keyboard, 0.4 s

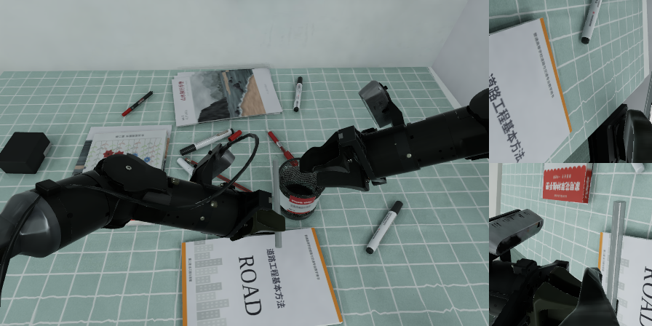R 105 354 267, -81 57 13, 58 80 14, 51. L 44 396 204, 83 55 9, 56 -82 -16, 10. Camera 559, 0 78 62, 100 0 0

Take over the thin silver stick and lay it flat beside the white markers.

R> a1 x1 L> x10
